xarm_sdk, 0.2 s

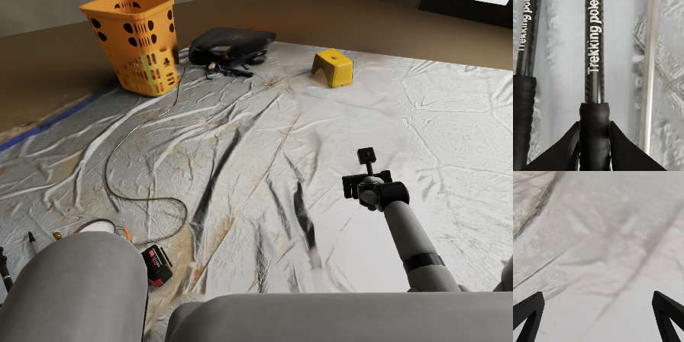R 600 -278 132, 76 -13 -64, 1 -98 20, 89. L 227 621 45, 33 36 -87, 74 -67 0, 24. Base. Camera 63 61 738, 70 0 -72, -1 -100 0
right.set_servo_cartesian([599.9, -277.6, 132.0, 162.4, -47.7, 13.5])
right.set_gripper_position(844)
left.set_servo_cartesian([227.3, 621.0, 44.9, 179.9, -29.1, 47.6])
left.set_gripper_position(229)
base.move(0.0, 0.0, 0.0)

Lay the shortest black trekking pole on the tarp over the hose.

right.set_servo_cartesian([599.9, -277.8, 132.1, 162.3, -47.6, 13.5])
left.set_servo_cartesian([231.4, 620.1, 83.0, 179.9, -29.0, 47.7])
left.set_gripper_position(0)
